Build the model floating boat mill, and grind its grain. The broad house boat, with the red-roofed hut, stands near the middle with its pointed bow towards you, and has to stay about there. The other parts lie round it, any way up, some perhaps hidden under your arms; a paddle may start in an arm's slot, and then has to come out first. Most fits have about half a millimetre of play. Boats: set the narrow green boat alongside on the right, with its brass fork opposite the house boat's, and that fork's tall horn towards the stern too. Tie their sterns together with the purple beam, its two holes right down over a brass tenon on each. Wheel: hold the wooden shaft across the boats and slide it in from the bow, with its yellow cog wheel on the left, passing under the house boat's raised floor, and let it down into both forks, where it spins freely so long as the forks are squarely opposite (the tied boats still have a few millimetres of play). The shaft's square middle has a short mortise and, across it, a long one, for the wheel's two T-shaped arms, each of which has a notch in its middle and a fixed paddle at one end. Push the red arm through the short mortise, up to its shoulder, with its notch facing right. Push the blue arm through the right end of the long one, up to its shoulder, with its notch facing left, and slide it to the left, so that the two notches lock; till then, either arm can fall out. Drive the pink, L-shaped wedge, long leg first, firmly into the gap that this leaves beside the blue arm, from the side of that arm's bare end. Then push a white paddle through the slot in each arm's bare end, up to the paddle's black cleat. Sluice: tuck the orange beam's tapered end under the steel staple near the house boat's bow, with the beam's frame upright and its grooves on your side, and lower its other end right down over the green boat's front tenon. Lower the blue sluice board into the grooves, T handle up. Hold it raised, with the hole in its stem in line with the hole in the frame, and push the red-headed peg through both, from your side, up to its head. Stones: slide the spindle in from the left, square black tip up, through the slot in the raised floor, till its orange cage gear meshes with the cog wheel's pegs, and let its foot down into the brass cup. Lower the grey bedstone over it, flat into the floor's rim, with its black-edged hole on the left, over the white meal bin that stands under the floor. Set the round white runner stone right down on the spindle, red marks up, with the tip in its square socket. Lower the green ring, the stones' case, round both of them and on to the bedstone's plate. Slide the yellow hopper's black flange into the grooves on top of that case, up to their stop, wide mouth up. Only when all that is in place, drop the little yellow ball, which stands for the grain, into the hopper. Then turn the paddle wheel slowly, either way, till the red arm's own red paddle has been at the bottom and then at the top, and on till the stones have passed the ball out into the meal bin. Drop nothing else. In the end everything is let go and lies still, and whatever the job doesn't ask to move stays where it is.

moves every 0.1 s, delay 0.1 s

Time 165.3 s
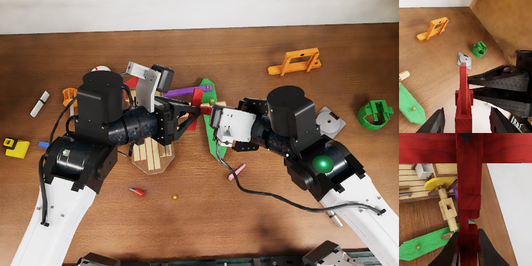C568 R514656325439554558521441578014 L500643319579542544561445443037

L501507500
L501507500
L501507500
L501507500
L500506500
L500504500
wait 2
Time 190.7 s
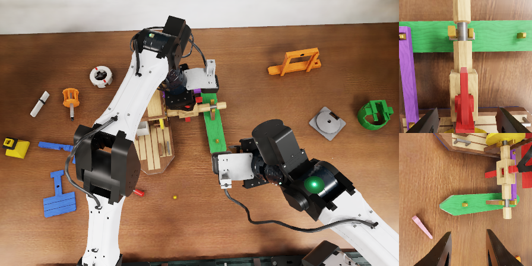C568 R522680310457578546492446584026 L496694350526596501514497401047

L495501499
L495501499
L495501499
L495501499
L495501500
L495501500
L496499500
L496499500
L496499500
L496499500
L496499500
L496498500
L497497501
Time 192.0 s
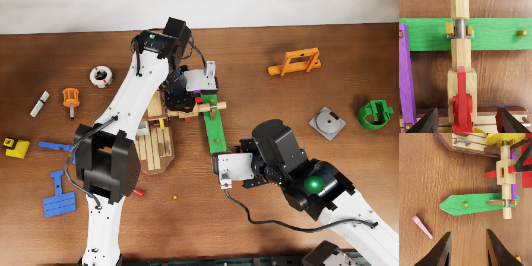C568 R522680310457578546492446584026 L495695349525597500514497401047

L498496501
L498496501
L499496501
L497487500
L495479500
L492469503502499500500
L491462508504498500500
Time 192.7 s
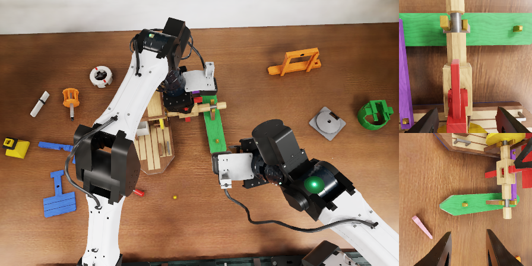C568 R522680310457578546492446584026 L494693348524597499515495401047

L487468512506493500495
L485478513505489501495
L479483513504483502495
L477479516506478502500
L475476515507474501500
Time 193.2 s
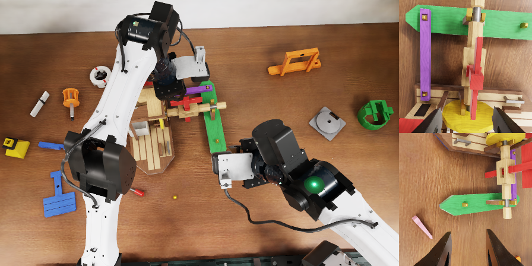C568 R522680310457578546492446584026 L487684352522597506527500404040

L474471516509473501500
L473468512510472500500
L472470511509472499500
L471473508508471499500
L471475508507471499500
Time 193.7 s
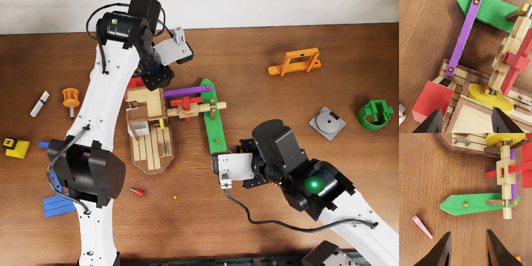C568 R522680310457578546492446584026 L478676359517596524557510418040

L471474507507471498500
L471473507508471497500
L470474505509471497500
L469476504508472497500
L468484501505472496500
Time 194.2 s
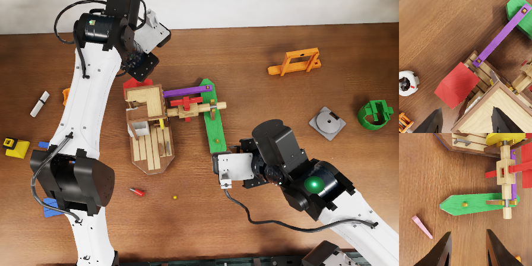C568 R522680310457578546492446584026 L468670362510593536579514440040

L467492500503471496500
L467502497500471496500
L467506496499471496500
L467507495499471496500
L466507494499471496500
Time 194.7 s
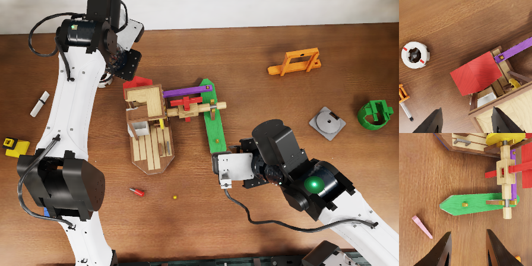C568 R522680310457578546492446584026 L456673362502593537595510470040

L466506493500471496500
L467506492500471496500
L467506490500471496500
L468506489500471497500
L468506489501470497500
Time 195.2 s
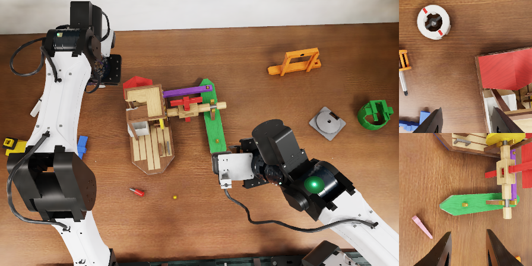C568 R522680310457578546492446584026 L442682358495595531600503507040

L468506488501470497500
L468507486501470498500
L469507486501471498500
L470507485501471499500
L470506484501471499500
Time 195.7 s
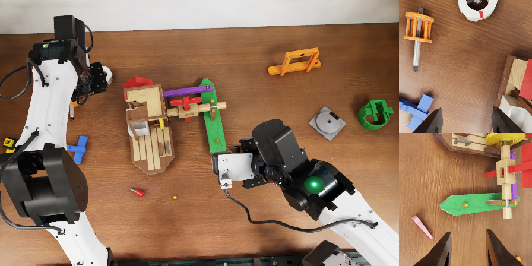C568 R522680310457578546492446584026 L432689354489596525593500537040

L470506483501470499500
L470506482502470500500
L471507481502470500500
L471507480502470501500
L472507479502470501500
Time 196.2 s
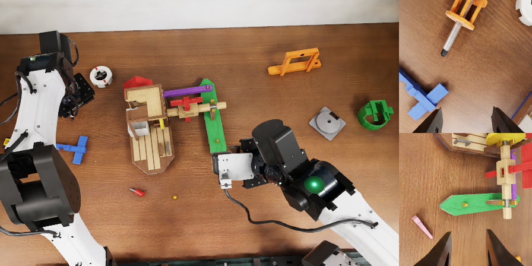C568 R522680310457578546492446584026 L420697346484597517572499570040

L472507478502470502500
L473507477502470502500
L474506477502471502500
L475507476502471502500
L476506476502472503500
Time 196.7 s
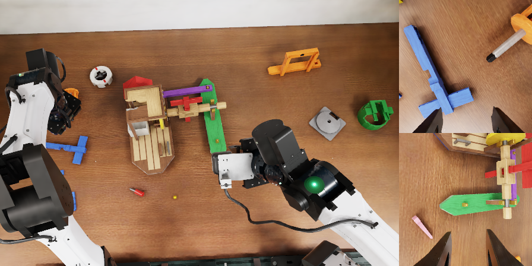C568 R522680310457578546492446584026 L412704337481598510546500589040

L482501483502479503500
L485501486502482504500
L486502489502484504500
L486503488501485503500
L488500491501489503500
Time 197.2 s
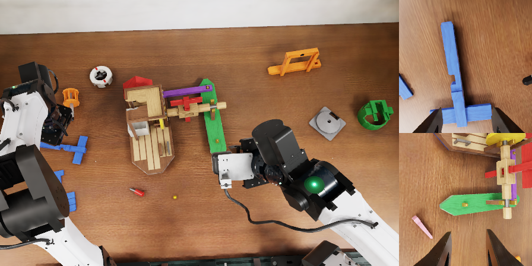C568 R522680310457578546492446584026 L407709331479598505524500597040

L490501494501492503500
L492503496501495503500
L492504496500495503500
L492505496500496503500
L492506497500496503500
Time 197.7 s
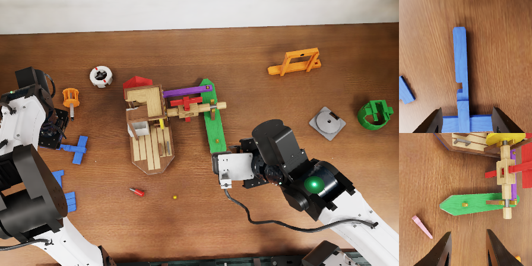C568 R522680310457578546492446584026 L405711330478597505517498599040

L492507495499497503500
L493507495498497503500
L494505495498497502500
L495504496498497502500
L495504496498498502500
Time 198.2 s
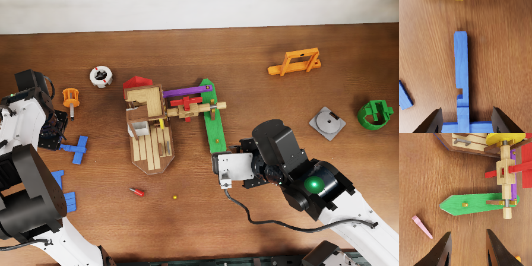C568 R522680310457578546492446584026 L404712329477597506516498599040

L496504497498498502500
L496504497498498502500
L495504496498498502500
L496503496498498502500
L496504496498498502500
L496504496498498502500
L496503497498498502500
L495503497498498502500
L495503497498498502500
L495503497498498502500
L495503497498498502500
L495503497498498502500
L496503497498498502500
L498503498
L499502499
hold
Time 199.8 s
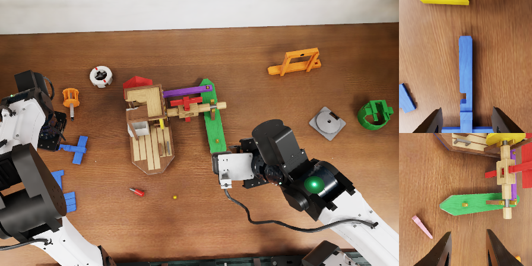C568 R522680310457578546492446584026 L403713329475597504514499599040

hold
hold
hold
hold
hold
hold
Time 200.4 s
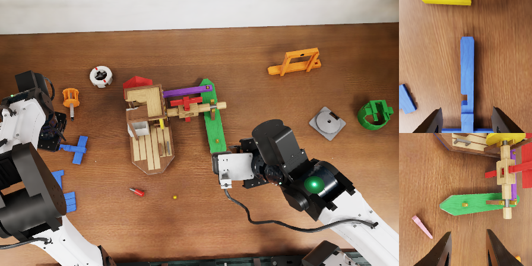C568 R522680310457578546492446584026 L402713328475597504513500599040

hold
L498507501
L495514502
L495513501
L495515498
L496514497
L496515497
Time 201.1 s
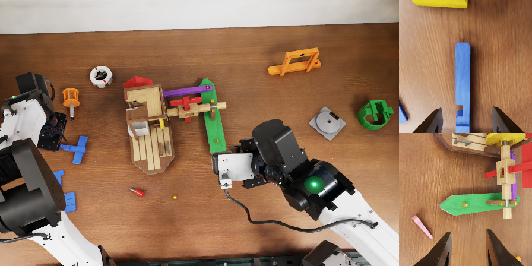C568 R522680310457578546492446584026 L401717330475597504513499599040

L497513496
L497512496
L498511496
L498512496
L498513496
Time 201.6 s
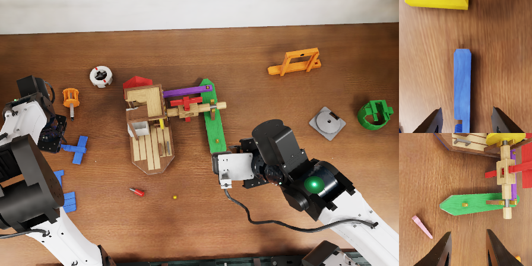C568 R522680310457578546492446584026 L400721330475597504512499599040

L498511496
L499508496
L500505496
L500504497
L500504497
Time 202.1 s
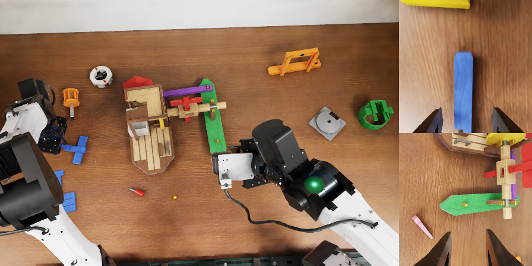C568 R522680310457578546492446584026 L399723330475597504512499599040

L500504497
L500504497
L500504497
L500503497
L500502498
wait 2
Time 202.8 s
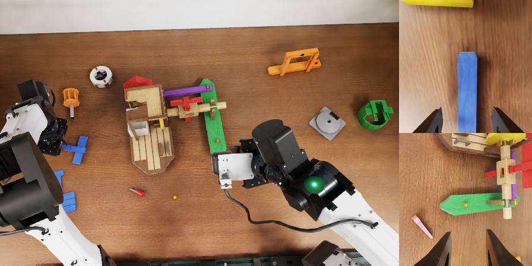C568 R522680310457578546492446584026 L399724329475597503513500599040

hold
L500502501
L499504501501499500500
L499504500
L500503499
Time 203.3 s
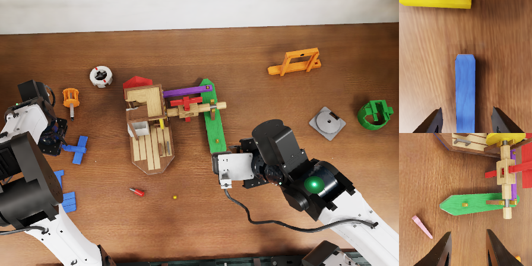C568 R522680310457578546492446584026 L399724329475597504513499599040

L501501500500500500460
L501500501500500500460
L501500500500500500485
L501500500500500500487
L501500500500500500487
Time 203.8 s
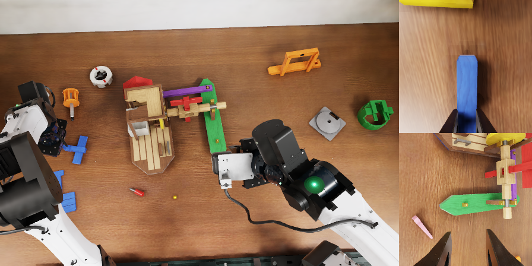C568 R522680310457578546492446584026 L399725329475597504513499599013

L501500500500500500487
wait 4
R491488509507503503540 L500490500
R483476518514505505540 L500479500
R478466523518508508540 L500468502
R479463523518511509529 L498457508504500501490
R480459522517512511518 L498445521510501503490
